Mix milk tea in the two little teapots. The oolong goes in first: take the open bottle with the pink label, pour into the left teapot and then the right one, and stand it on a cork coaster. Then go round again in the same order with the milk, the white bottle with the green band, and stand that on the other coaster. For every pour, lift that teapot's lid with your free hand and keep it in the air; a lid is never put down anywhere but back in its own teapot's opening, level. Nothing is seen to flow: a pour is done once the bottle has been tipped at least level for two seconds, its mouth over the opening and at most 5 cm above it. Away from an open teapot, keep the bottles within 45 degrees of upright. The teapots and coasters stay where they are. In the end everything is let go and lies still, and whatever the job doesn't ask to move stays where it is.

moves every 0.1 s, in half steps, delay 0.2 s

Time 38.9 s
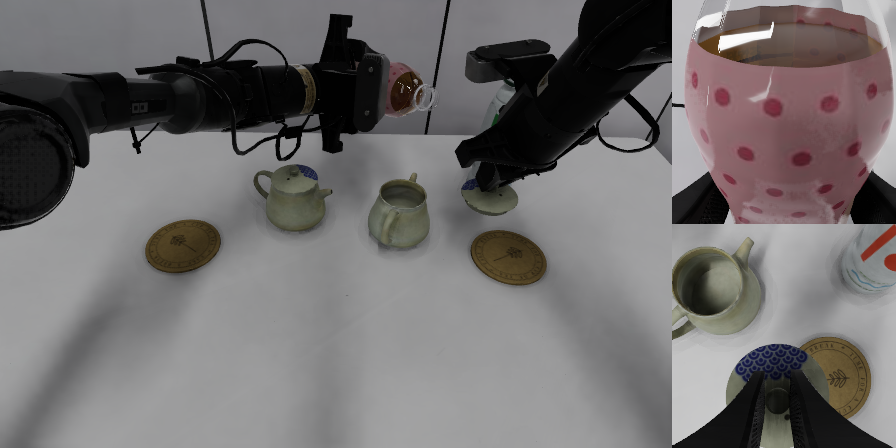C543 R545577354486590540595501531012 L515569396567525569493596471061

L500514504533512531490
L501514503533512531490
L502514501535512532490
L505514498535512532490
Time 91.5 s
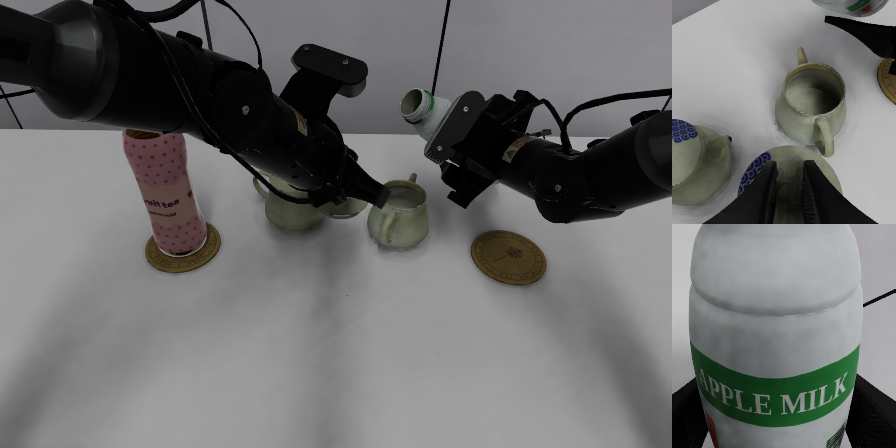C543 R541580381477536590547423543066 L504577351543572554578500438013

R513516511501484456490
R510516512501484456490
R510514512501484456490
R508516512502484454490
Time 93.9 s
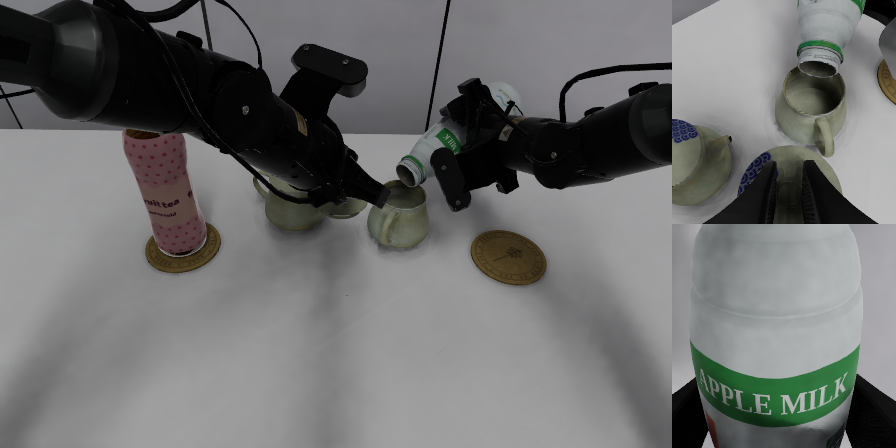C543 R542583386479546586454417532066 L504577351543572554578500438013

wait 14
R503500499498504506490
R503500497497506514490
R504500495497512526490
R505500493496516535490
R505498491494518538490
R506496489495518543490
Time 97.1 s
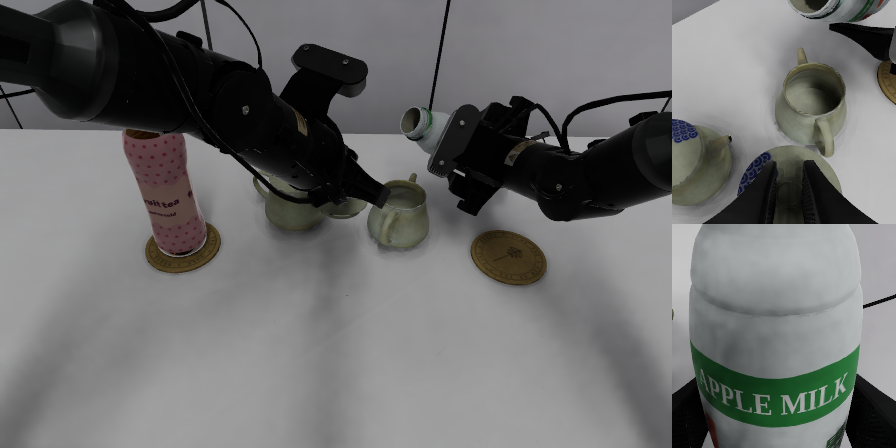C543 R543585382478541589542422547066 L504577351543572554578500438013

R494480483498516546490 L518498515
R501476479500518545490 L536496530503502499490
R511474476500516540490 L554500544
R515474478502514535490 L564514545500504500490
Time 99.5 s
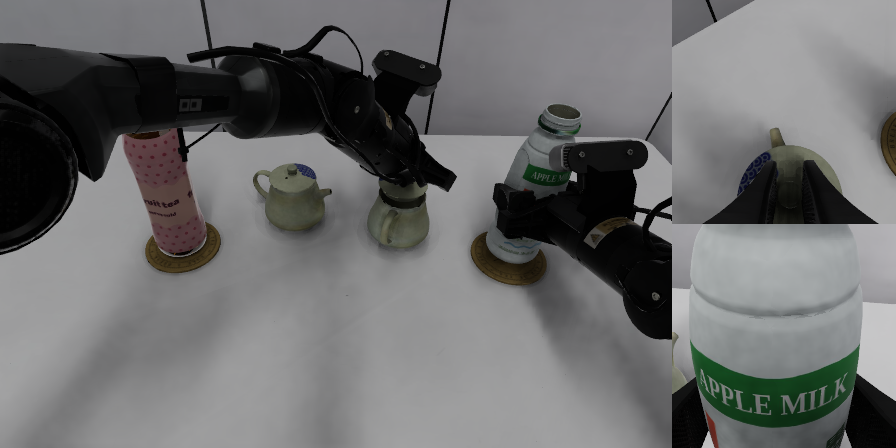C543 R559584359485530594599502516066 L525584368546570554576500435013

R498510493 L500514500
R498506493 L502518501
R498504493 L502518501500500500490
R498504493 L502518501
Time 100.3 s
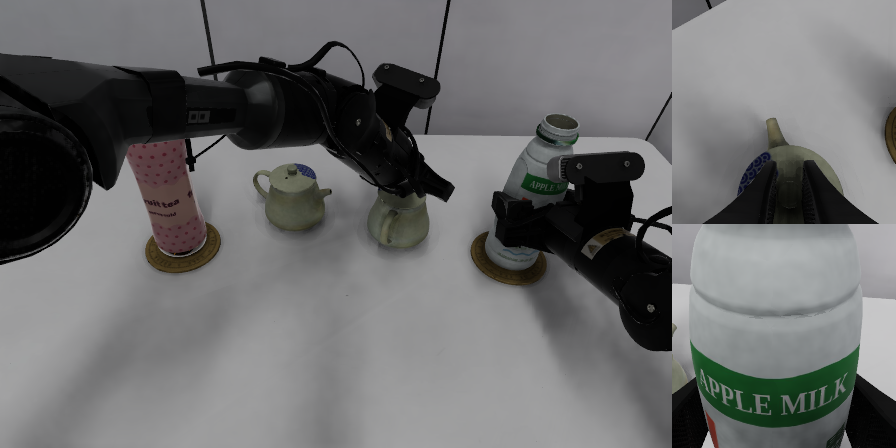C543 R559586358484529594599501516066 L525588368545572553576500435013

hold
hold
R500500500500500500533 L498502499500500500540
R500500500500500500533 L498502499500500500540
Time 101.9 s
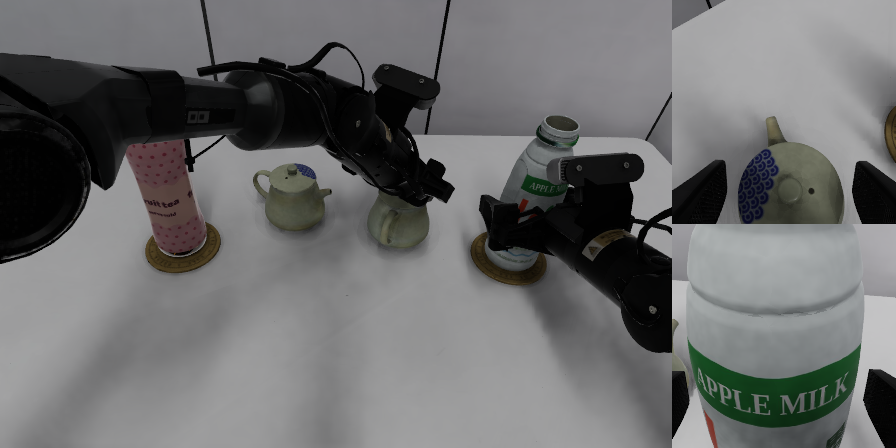C543 R559586358484530594599501517098 L525588368545572553576500435069

R507484453488500498500 L476438474506500496500
R510480438482500497500 L461456456
R510484440482500497500 L463470456
R510484440478500496500 L469470463
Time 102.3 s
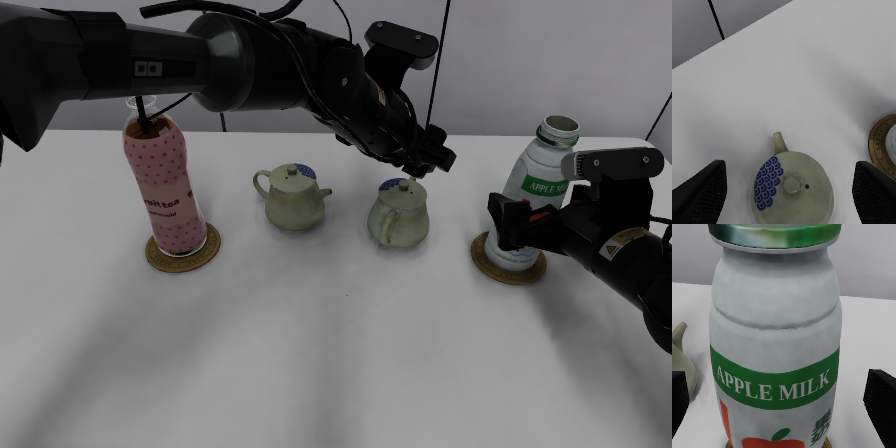C543 R560582353484532593599501517098 L522575365547569556576500436069

R510482440476498495500 L473472469
R507488453480498497500 L480478478
R507490458482500497500 L491484490
R506490462484500498500 L498488499
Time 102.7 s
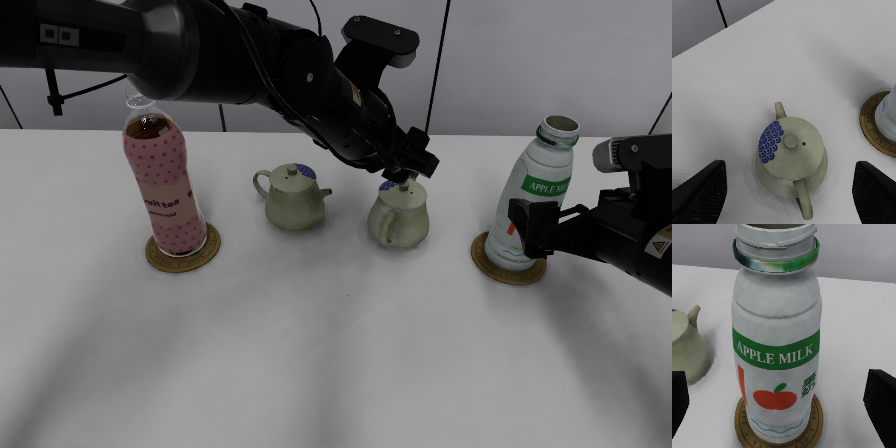C543 R562577344484541590599502517098 L516572358547569555576500435069

R506488462484500496500 L500490500
R506492466486500497500 L501490503
R505500476490500498500 L501490503
R503500482494500500500 L501492503
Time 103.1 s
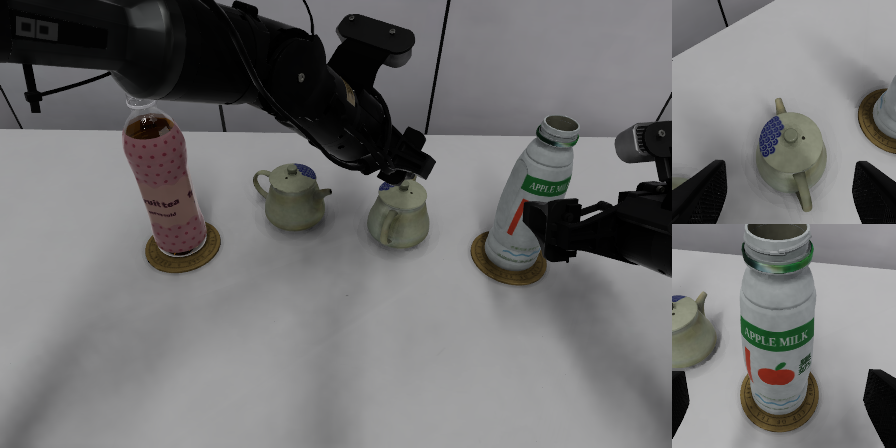C543 R562573339484547587598502517098 L516571357547569555576500435069

R504498484 L500494500
R504494484
R502494484
R502496484
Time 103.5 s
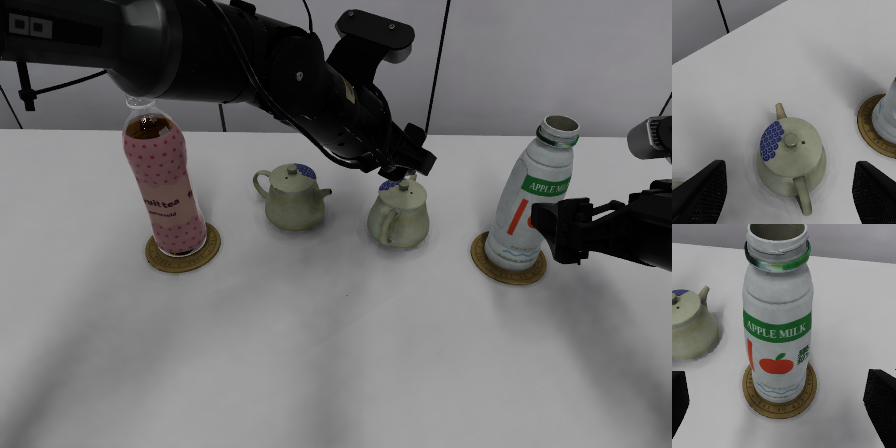C543 R563571336484550585599502517098 L516570357548567556576500436069

R502498484
R502502488
R501504492
R500506496
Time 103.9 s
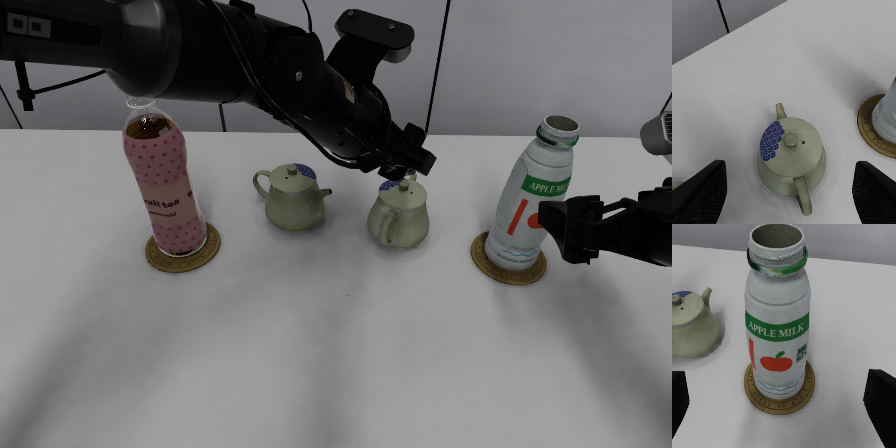C543 R563569334484550585599502517098 L516570357548567556576500436069

R500508496
R500508496
R500506496
R501506498
hold
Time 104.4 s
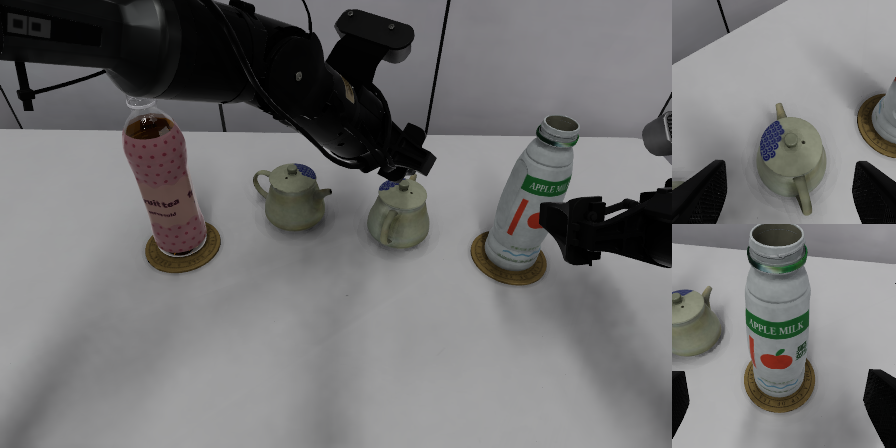C543 R563569334484551585599502517098 L516570357548567556576500436069

hold
hold
hold
hold
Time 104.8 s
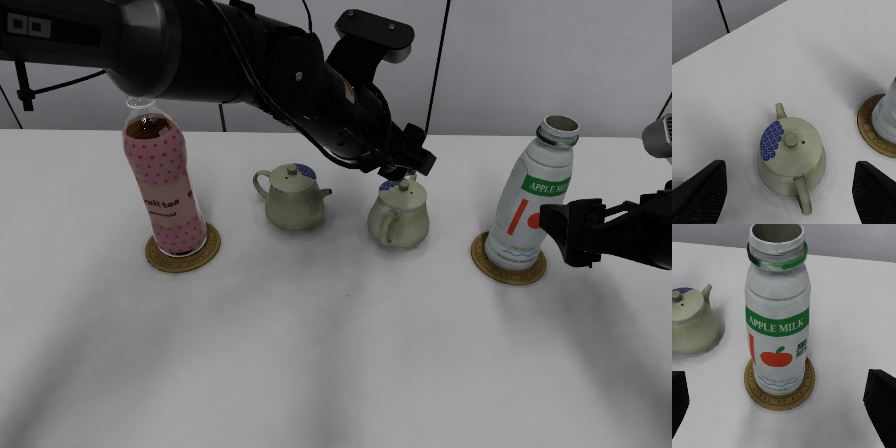C543 R563569333484551585599502517098 L516570357548567556576500436069

hold
hold
hold
hold
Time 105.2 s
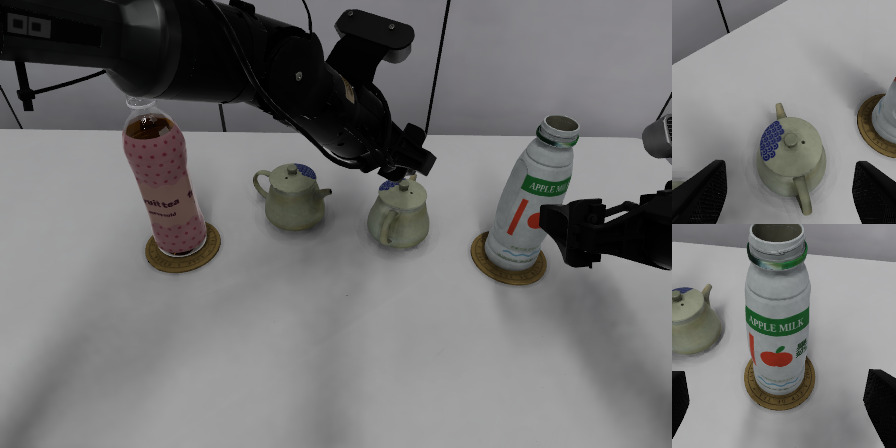C543 R563569333484551585599502517098 L516570357548567556576500436069

hold
hold
hold
hold
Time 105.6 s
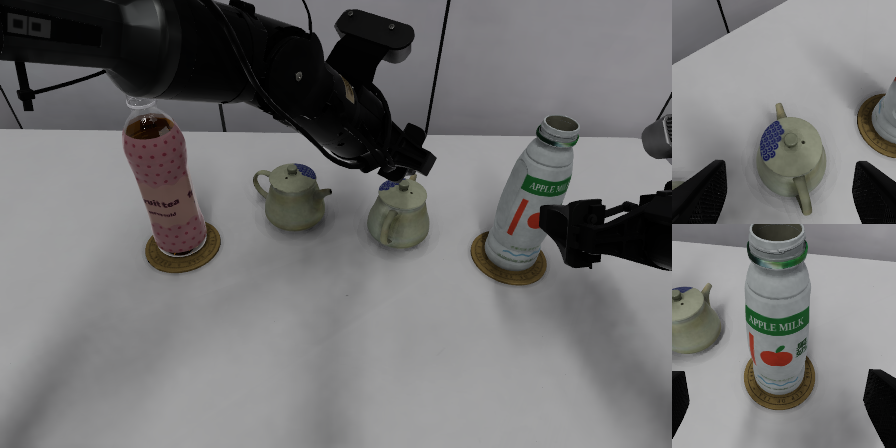C543 R563570333484551584598502517098 L516570357548567556576500436069

done
